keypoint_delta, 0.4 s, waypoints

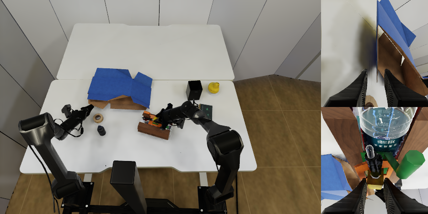R 10 877 492, -62 76 21, -30 2 -95, 22. L -369 934 590, 42 31 85, 61 -79 -1, 23. Camera 997, 2 84 54, 100 -3 0

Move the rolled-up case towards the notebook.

R500477499489496481502495524 L500500500502496500497504500
